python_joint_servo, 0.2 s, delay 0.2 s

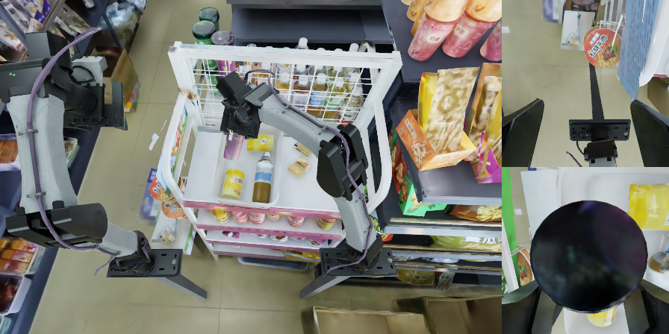R joints 44 123 113 -52 10 51, 373 43 152, 46 19 -87, -11 -96 -27, 60. L joints 11 85 110 -87 5 10, 274 352 331, 48 0 -88, -2 -100 -1, 87. Camera -158 -13 898, 48 1 -88, 0 -100 -2
right.servo_j([0.762, 2.153, 1.979, -0.906, 0.182, 0.892])
right.gripper.move(0.060)
left.servo_j([0.183, 1.481, 1.920, -1.516, 0.094, 0.181])
left.gripper.move(0.087)

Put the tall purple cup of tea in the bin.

right.servo_j([0.773, 2.231, 1.832, -0.696, 0.196, 0.910])
right.gripper.move(0.058)
